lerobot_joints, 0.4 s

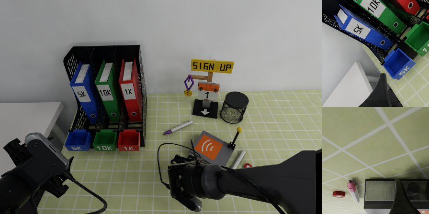R joints 61 115 -62 -44 55 -52, 265 -78 24, 47 -34 -81, 59 81 0, 32. L joints -9 38 -24 14 25 36, 233 287 210, 84 0 -54, -44 -59 -68, 59. Camera 23 24 591, 67 4 -74, 0 -100 -5
{"right_j1.pos": 61.3, "right_j2.pos": 115.3, "right_j3.pos": -61.7, "right_j4.pos": -44.4, "right_j5.pos": 54.9, "right_j6.pos": -51.9, "right_grip.pos": 32, "left_j1.pos": -8.9, "left_j2.pos": 37.6, "left_j3.pos": -23.9, "left_j4.pos": 13.8, "left_j5.pos": 25.2, "left_j6.pos": 35.6, "left_grip.pos": 59}

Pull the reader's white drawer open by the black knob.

{"right_j1.pos": 60.4, "right_j2.pos": 115.9, "right_j3.pos": -61.4, "right_j4.pos": -45.2, "right_j5.pos": 54.0, "right_j6.pos": -51.0, "right_grip.pos": 32, "left_j1.pos": -8.9, "left_j2.pos": 37.6, "left_j3.pos": -23.9, "left_j4.pos": 13.8, "left_j5.pos": 25.2, "left_j6.pos": 35.6, "left_grip.pos": 59}
